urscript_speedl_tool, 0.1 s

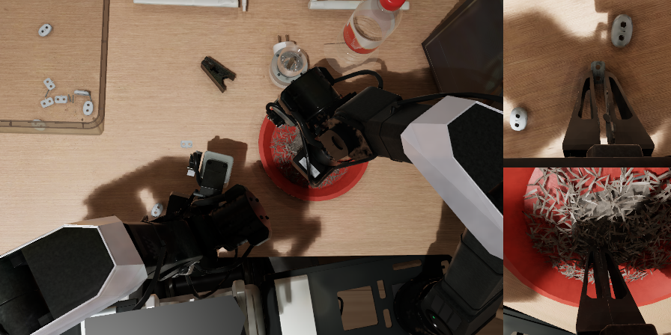R 168 826 113, -2 100 -1, 71 2 70, 0. L -1 837 46, 8 91 41, 97 1 -23, 8. Camera 850, 8 99 11, 100 -8 0

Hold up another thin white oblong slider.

speedl(in_tool([0.000, 0.000, 0.000, 0.00, 0.00, 0.00]), a=5) # right
rq_move(255) # right
speedl(in_tool([-0.008, -0.004, 0.010, -0.02, 0.02, -0.02]), a=5) # left
rq_move(248) # left
